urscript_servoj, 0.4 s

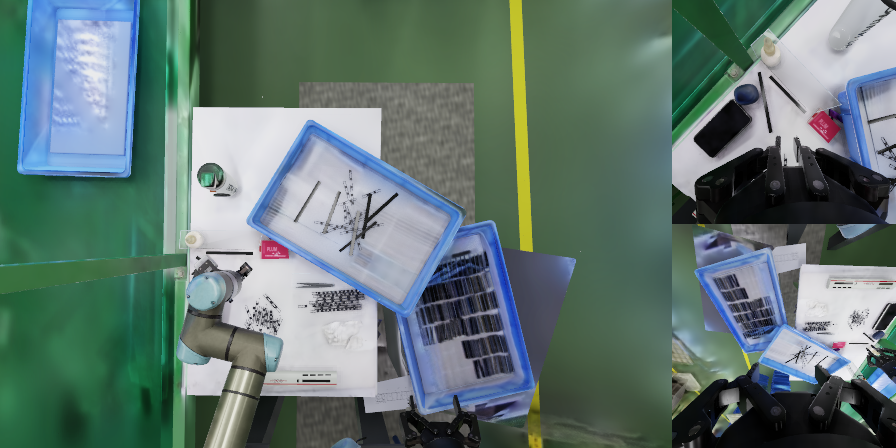R joints 45 -126 110 -96 -71 -40, 379 -277 435, 48 -2 -88, 1 100 -1, 88. L joints 76 -72 99 -117 -90 123, 594 202 135, 0 0 -100, 70 -72 -1, 23. Camera 707 -73 1323, 4 0 -100, 0 -100 0
servoj([0.7798, -2.2009, 1.9136, -1.6775, -1.2402, -0.7010]) # right
rq_move(0) # right
servoj([1.3291, -1.2493, 1.7194, -2.0351, -1.5728, 2.1422]) # left
rq_move(189) # left

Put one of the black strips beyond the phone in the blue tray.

servoj([1.3652, -1.2282, 1.9007, -2.2475, -1.5733, 1.9569]) # left
rq_move(190) # left
